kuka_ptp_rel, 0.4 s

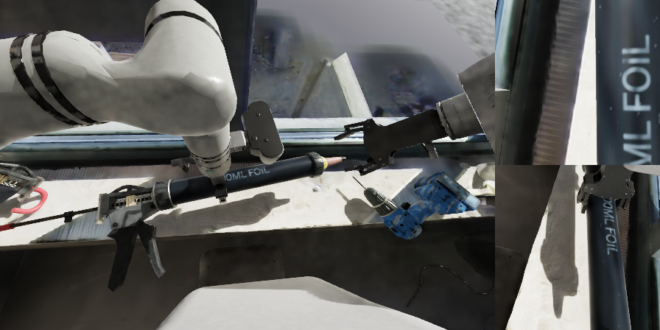R joints 18 87 -75 -108 -100 -108 105, 276 -207 201, 12 48 -87, 96 18 23, 64. L joints -61 -106 132 93 122 95 -181, 253 60 90, 2 1 -100, -99 -17 -2, 55. Camera 124 28 501, 39 -8 -92, -6 -100 6

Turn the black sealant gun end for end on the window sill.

R: PTP_REL {A1 -1.23, A2 -12.09, A3 8.00, A4 20.52, A5 14.54, A6 -5.06, A7 -15.61}
R: GRIP(64.2)
L: GRIP(14.2)
